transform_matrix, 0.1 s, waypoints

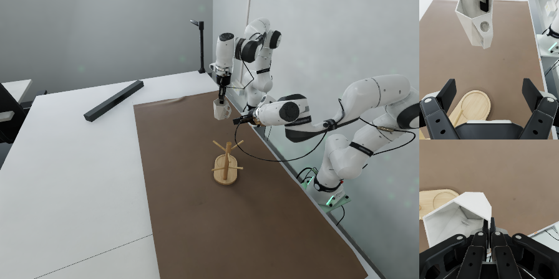R 431 -85 322, 3 -1 -100, -50 -87 0, 4. L 405 117 335, 6 -78 -62, -100 -8 0, 88. Camera 840 846 953, -25 -70 -67, -94 34 0
right matrix: 0.865 -0.501 0.027 0.431 -0.501 -0.865 -0.013 -0.085 0.029 -0.003 -1.000 0.322; gripper: 0.004
left matrix: 0.052 -0.997 0.062 0.405 -0.615 -0.081 -0.784 0.117 0.787 0.003 -0.617 0.335; gripper: 0.088

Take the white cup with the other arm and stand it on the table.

right matrix: 0.703 -0.711 0.020 0.401 -0.711 -0.703 0.013 -0.036 0.004 -0.023 -1.000 0.332; gripper: 0.000
left matrix: 0.049 -0.997 0.062 0.405 -0.614 -0.079 -0.785 0.117 0.788 0.000 -0.616 0.336
